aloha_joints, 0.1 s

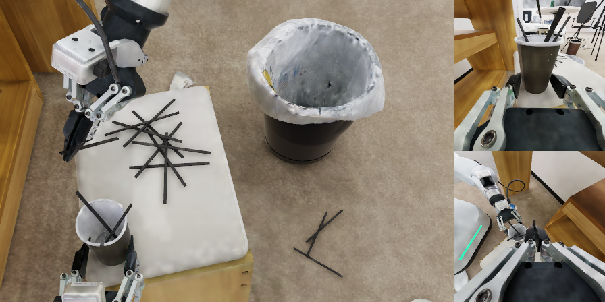R joints 52 59 -78 82 68 -12 -60, 481 83 616, -13 72 -69, 96 27 10, 3. L joints 81 -58 -30 -126 -24 19 24, 434 95 455, 75 -62 -23, -64 -77 0, 56. Camera 130 149 1138, 39 -33 -86, -64 -77 0
[1.420, -1.007, -0.525, -2.207, -0.427, 0.324, 0.412, 0.55, 0.910, 1.030, -1.363, 1.439, 1.185, -0.217, -1.054, 0.03]

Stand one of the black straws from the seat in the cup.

[1.420, -1.007, -0.525, -2.207, -0.427, 0.324, 0.412, 0.50, 0.832, 0.896, -1.296, 1.604, 1.338, -0.216, -0.871, 0.00]
